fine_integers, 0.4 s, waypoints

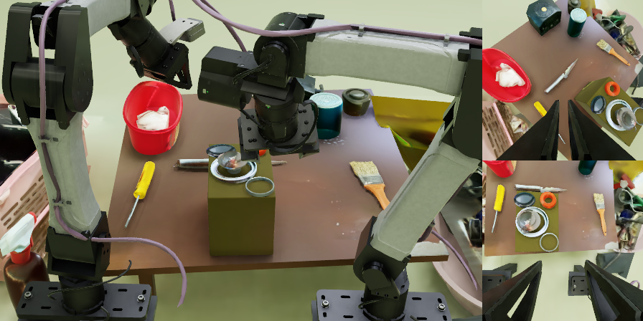R 131 -66 227, 49 -6 -87, 7 -99 11, 60. L 360 108 226, 37 -45 -81, -65 -75 12, 12. Camera -670 -36 766, 82 3 -57, 4 -100 0
13073,-6585,22689,29497,1472,7706,6033,35956,10820,22625,25719,-9054,7468,1152

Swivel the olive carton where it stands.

10979,-4133,20363,28507,867,8777,5928,37011,6337,20317,22385,-12349,7328,147
